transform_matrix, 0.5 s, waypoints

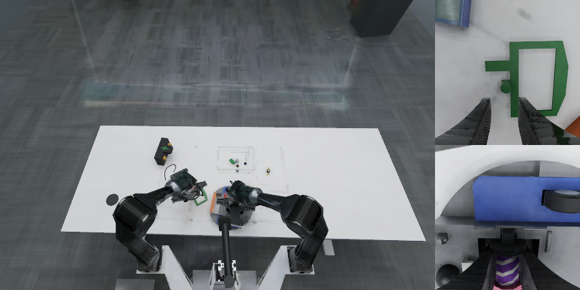R 182 -46 52, -1 0 -100, 19 98 0, 19. L 245 156 59, 9 4 -100, 50 -87 1, 24. Camera -110 8 1059, 53 2 -85, 1 -100 -2
right matrix: -0.981 0.194 -0.007 0.182 0.194 0.981 -0.003 -0.046 0.006 -0.004 -1.000 0.052; gripper: 0.019
left matrix: 0.862 0.498 0.089 0.245 0.496 -0.867 0.044 0.156 0.099 0.006 -0.995 0.059; gripper: 0.024

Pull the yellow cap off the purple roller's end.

right matrix: -0.921 0.387 -0.044 0.178 0.385 0.921 0.056 -0.044 0.062 0.035 -0.997 0.100; gripper: 0.000
left matrix: 0.866 0.493 0.086 0.245 0.490 -0.870 0.048 0.156 0.099 0.000 -0.995 0.059
